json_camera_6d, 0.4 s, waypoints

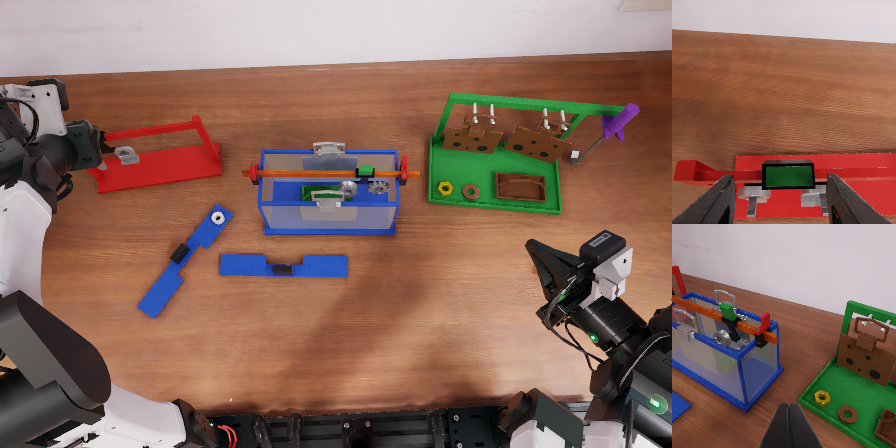R 261 32 569, -51 -70 49, 85 -50 18, 0. L -420 -148 710, -12 -48 87, 99 -15 5, 42. Camera 797, 0 -35 -94
{"right": {"position": [0.261, 0.032, 0.569], "rotation": [-0.117, -0.511, -0.852, 0.849, -0.496, 0.181], "gripper": 0.000}, "left": {"position": [-0.420, -0.148, 0.710], "rotation": [-0.103, -0.862, -0.496, 0.987, -0.149, 0.054], "gripper": 0.042}}

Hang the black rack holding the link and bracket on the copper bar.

{"right": {"position": [0.261, 0.032, 0.570], "rotation": [-0.114, -0.507, -0.854, 0.849, -0.496, 0.181], "gripper": 0.000}, "left": {"position": [-0.424, -0.158, 0.730], "rotation": [-0.119, -0.863, -0.490, 0.985, -0.166, 0.053], "gripper": 0.042}}
